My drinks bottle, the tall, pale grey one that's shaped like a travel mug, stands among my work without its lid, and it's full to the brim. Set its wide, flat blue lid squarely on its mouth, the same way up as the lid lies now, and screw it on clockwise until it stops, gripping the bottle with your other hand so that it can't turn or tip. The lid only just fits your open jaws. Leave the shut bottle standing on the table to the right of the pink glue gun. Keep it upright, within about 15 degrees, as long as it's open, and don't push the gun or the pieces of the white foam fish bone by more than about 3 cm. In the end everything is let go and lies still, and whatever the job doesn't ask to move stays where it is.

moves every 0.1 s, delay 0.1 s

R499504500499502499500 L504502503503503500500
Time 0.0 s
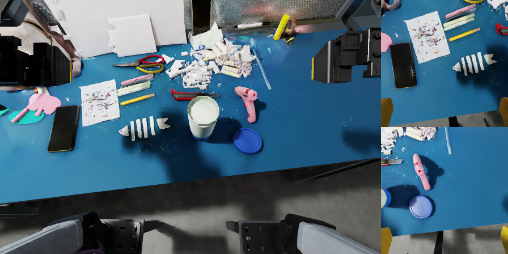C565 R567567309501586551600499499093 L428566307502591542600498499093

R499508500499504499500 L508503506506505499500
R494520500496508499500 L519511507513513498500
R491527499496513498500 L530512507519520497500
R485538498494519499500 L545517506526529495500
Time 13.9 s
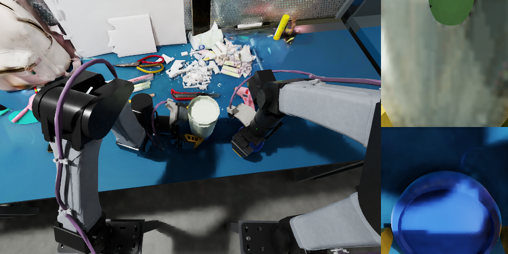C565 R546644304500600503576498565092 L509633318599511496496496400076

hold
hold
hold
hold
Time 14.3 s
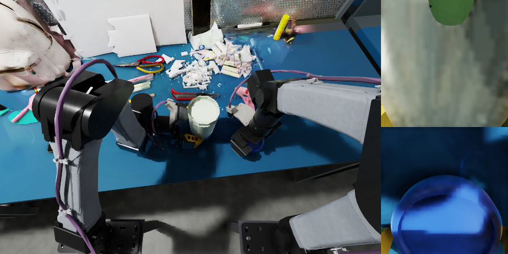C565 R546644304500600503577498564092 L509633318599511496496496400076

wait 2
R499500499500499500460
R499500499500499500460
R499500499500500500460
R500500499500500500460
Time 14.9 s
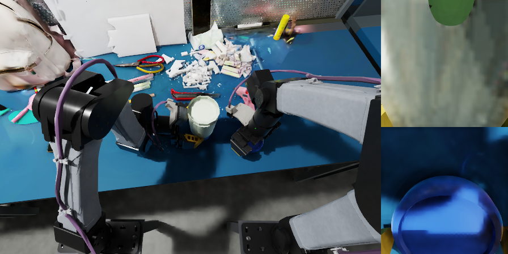C565 R545644304500600503577498564089 L509633318599511496496496400076

R500500500500500500460
R501494496499500500490
R501489493498500500490
R502474489
R503460486497500500490
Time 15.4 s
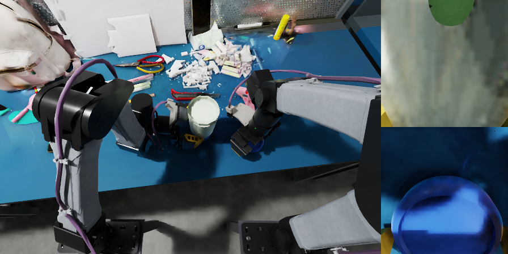C565 R545644304500600502577499564089 L509633318599511496496496400076

R502444486498497500490
R501435486498494500490
R496432486496487500490
R492431486495480499490
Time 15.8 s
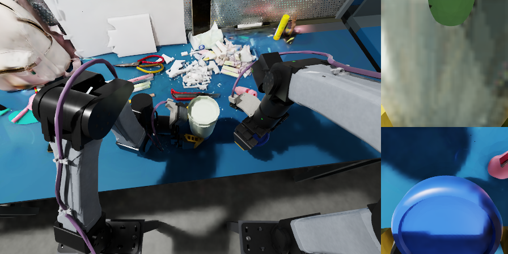C565 R545629305499600504576498565089 L509633318599511496496496400076

R484436489495473499490
R479441490495469499490
R472453491495465499490
R467464493494463498490
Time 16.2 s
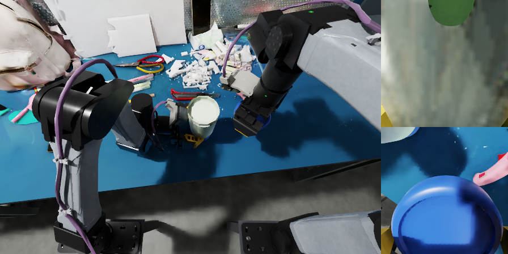C565 R538608308497600508558495581089 L509633318599511496496496400076

R461480496492462497490
R457487499493461497490
R460494500494465497490
R465497500495469497490
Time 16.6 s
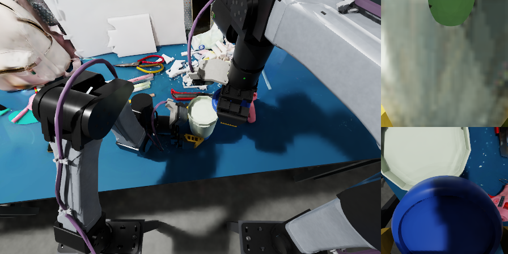C565 R522600311495600506524495597089 L509633318599511496496496400076

R478499498496477498490
R487500497496483498490
R498500494496490498490
R502500494497493498490
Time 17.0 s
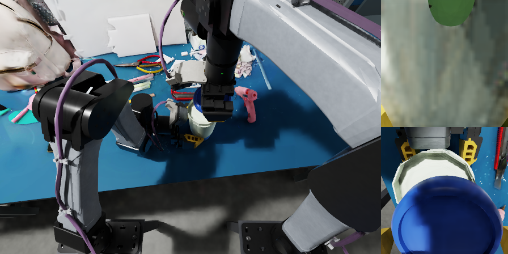C565 R513600313495600504502496600089 L509633318599511496496496400076

R504501493497495498490
R503500493497496498490
R504501493497497498490
R504501493497497498490
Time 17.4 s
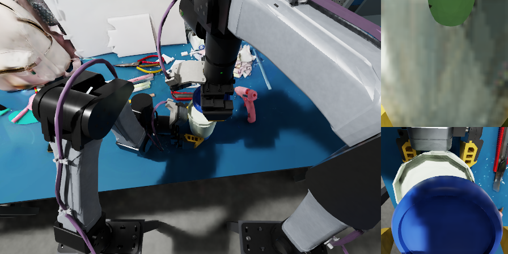C565 R513599313495600504500496600089 L509633318599511496496496400076

R503500494497498498490
R503501495498499499490
R502500497
hold
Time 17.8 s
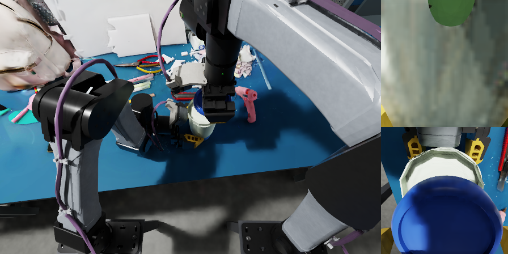C565 R514599311496600502498498600089 L509633318599511496496496400076

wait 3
R495503500501500501490
R490506501502500502490
R485510500503500503490
R482512501505501504490
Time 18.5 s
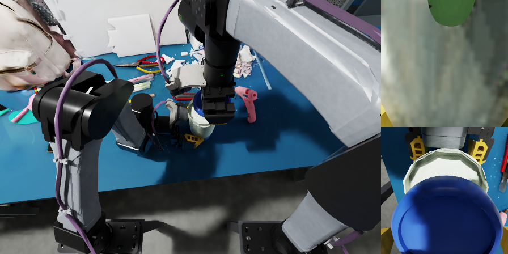C565 R513600310497600500496500600089 L509633318599511496496496400076

R484512504506502505490
R486508506506503505490
R491505507506504505490
R495506504504504503490
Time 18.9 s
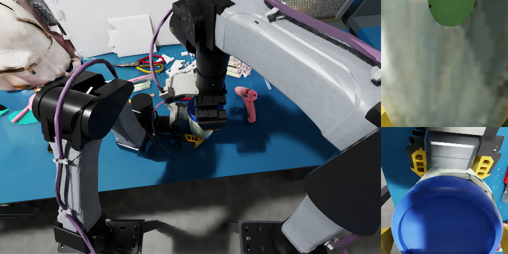C565 R510605310496600501494498600089 L509633318599511496496496400076

R497507502503503503490
R498505502503503502490
R498504502503503502490
R499504501503503502490
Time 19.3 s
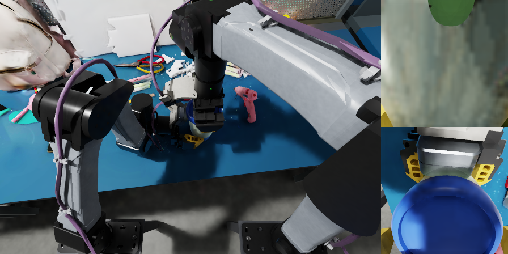C565 R509609310495600501494498600089 L509633317599511495496496400076

R499501501503503502490
R499500501503503502490
R499500501502503502490
R499500501503503501490
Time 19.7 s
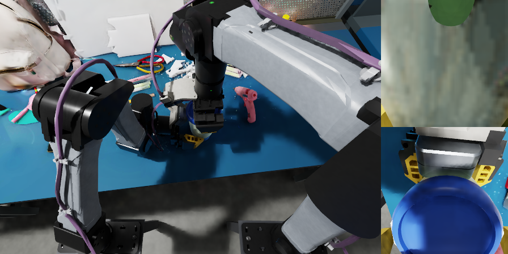C565 R509609310495600502494498600089 L509633317599511495496496400076

R499501501502510502490
R499502501502516502490
R499502500501533502490
R499502499500548502490
R498502499499563502490
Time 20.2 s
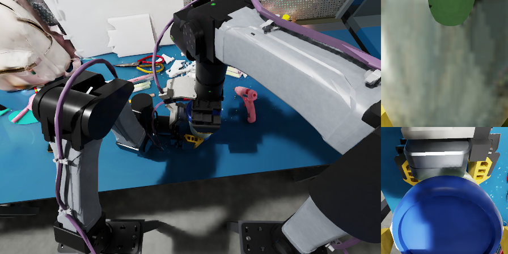C565 R509609310494600504511497599089 L509633317599511495495497400076

R498502499499572502490
R497502499499578502490
R497501499498581502490
R497501500499575502490
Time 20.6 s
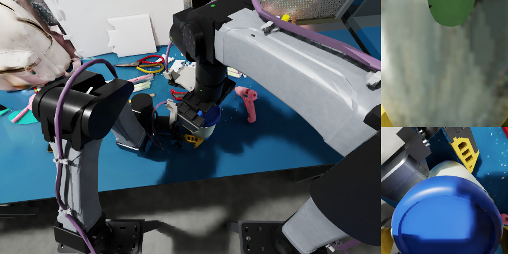C565 R508609310497600505569498572089 L509633317599511495495497400076

R497502500499569502490
R497502501499557501490 L500500502
R497501502500548501490 L500500503
R498501502500539500490 L500500503
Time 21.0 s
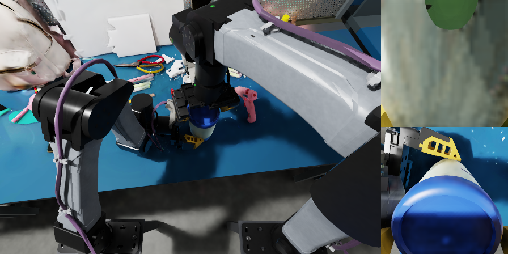C565 R507609310498600505597501523089 L509633317599510494494496400076

R498502503501534500490 L500500503
R498502503501526500490 L500500503
R499502505502523500490 L501500507502496501490
R499502507502521501490 L501500509502495501490
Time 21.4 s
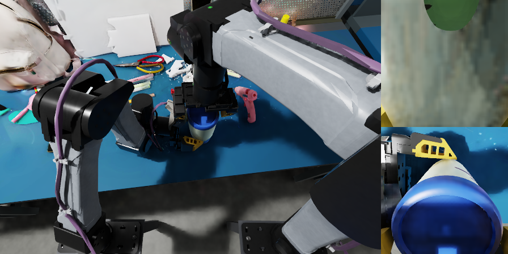C565 R506609308500600503600500508089 L509633315599510490490495401076

R499502508502521501490 L501500509502494501490
R499502508502521501490 L501500509502494501490
R499502508502521501490 L501500509502494501490
R499502507502520501490 L501500509502495501490
R499502505502520501490 L501500509502495501490
R499502505501520501490 L501500509502495501490
R498502505501520501490 L501500509502495501490
R498502505501520501490 L501500509502495501490
R498502505501520501490 L500500508502495501490
R498502505501519501490 L501500509502495501490
R498502505501519501490 L501500508502495501490
R498502505501519501490 L501501508502495501490
R498502505501519501490 L501501508502495501490
R498502505501519501490 L501500508502495501490
R499501505501512501490 L501500508502495501490
R499501505502504501490 L501500508502495501490
R499501505501504501490 L501500508502495501518
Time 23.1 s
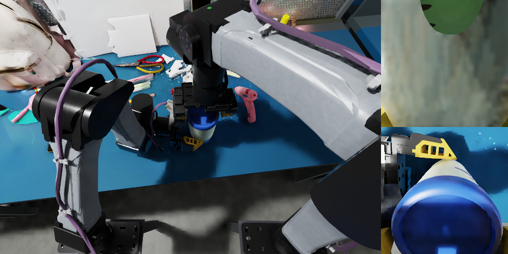C565 R506609308500600504600500507089 L509633315599510490490495401076

R499501505501504501490 L501500508502495501518
R499501504501504501490 L500500508502496500516
R497501500 L500498493501505498500
R496501497498495501490 L500497487500509498500
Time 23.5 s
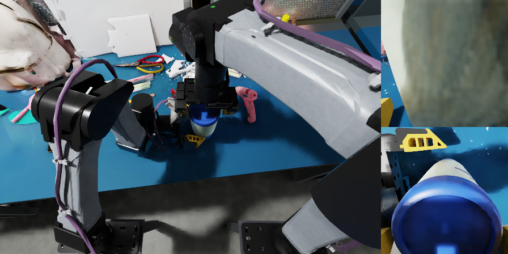C565 R507609312501600507600499497089 L509634320599513503503496400093

R496501495498493501490 L500497487500509498500
R496501495498493501490 L495497487499507499500
R496501496498493501490 L491497487498505499500
R499496494497494500490 L482496486497502501500
R501491493497495500490 L475494484497500502500
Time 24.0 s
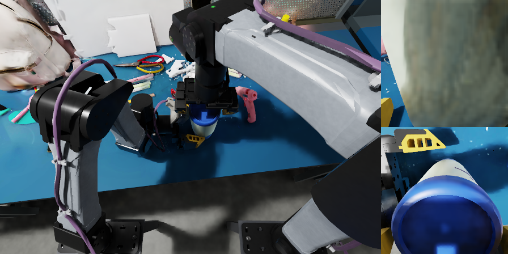C565 R507609312501600507600499498089 L508634320599514505505496400093

R506481492497497500490 L469491483496498504500
R511471492 L468489481495496504500
R526465488499502498490 L467484478495495505500
R541464485500504498490 L467481475494494506500
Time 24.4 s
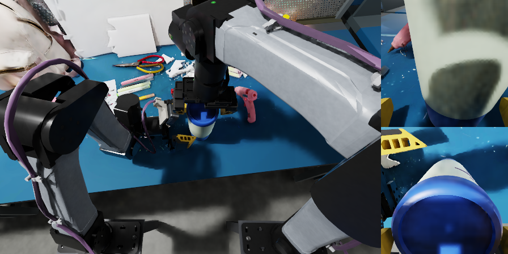C565 R506607310498600505600502500089 L498629319597519516517495402093

R560467477501508498490 L472478473494496505500
R576466471504510498490 L477479472495498504500
R585468468504511497490 L485487474495502502500
R586473470504511497490 L491494476495504500500
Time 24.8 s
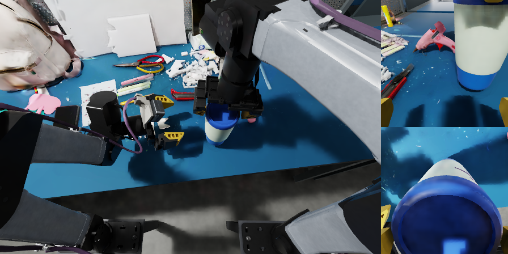C565 R521603305498600502600503491089 L488618317592525531532501405093

R586479481503510497490 L497502478494507499500
R585484488503509496490 L500505478493508497500
R582486499502507496490 L501504480494509497500
R579488506502506496490 L502502481496509496500
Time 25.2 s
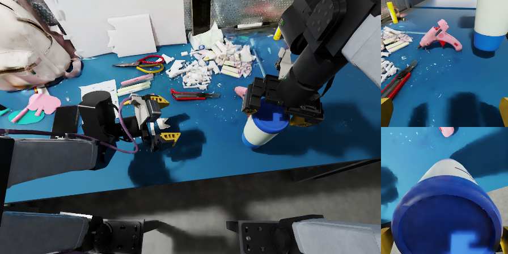C565 R548599303498600503596503473089 L486617316590528533534501406093

R571488519502505496490 L502501482497509496500
R564489533501505496490 L503499482497509495500
R550490548502504496490 L503498482497509495500
R540490553501505496490 L505497483498509495500
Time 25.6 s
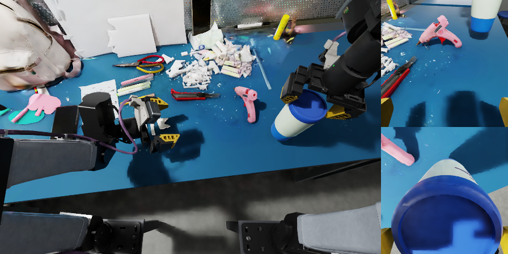C565 R569600311498600503592503462089 L485618315590530533535499406093

R529491552502505496490 L505495486499509495500
R523492549502506496490 L505494489500508496500
R519498534501507496490 L504495492500506496500
R516502524501508496490 L503496495500504497500
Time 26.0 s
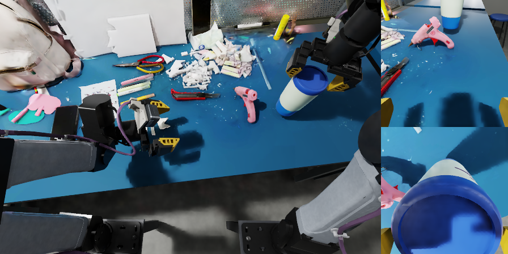C565 R577603332499600506591503460089 L486618312592528528530497405093

R512504509500507496490 L502497497
R511503504502506496490
R511501503504505495490
R510504501503504495490
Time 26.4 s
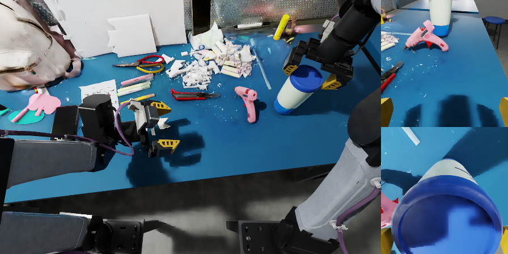C565 R578608336498600503590503456089 L487617311593526525527496404093

R510502499503504496490
R509505497501504496490
R510505497500504496490
R510504498500503496490 L499502501
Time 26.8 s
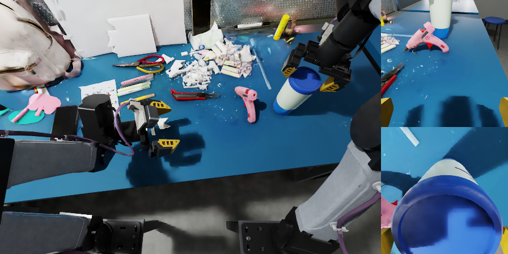C565 R577609336499600504589503455089 L487617311593525525527498404093

R510504499499503496490 L499502501
R510504499499503496490 L500502501
R510504499499503496490 L500502501
R510504499499503496490 L499502501
R509504499500503497490 L499502501
R509504499500502497490
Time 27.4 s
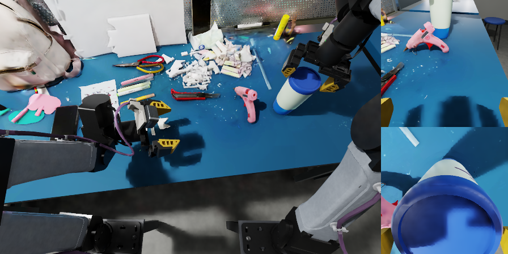C565 R577609335499600505589503454089 L487617311593525525527497404093

R509504499499502497490
R509504499499502497490
R509504499499502497490
R509504499499502497490
R508504499499502497490
R508504499499502497490
R508504499499502497490
R508504499499502497490
R505503499499502497490
R501503499499502497490
R499503499499501497490
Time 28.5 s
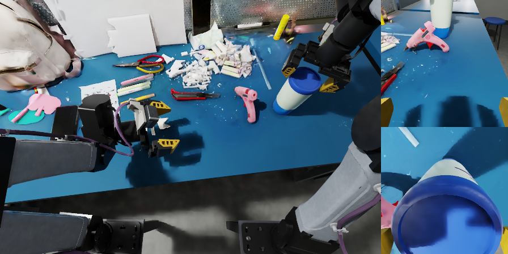C565 R577609335499600505588503454089 L486617311593525525527497404093

R498503499499501497490
R500503499499501497514
R500503499499501497500
R501503499499500497500
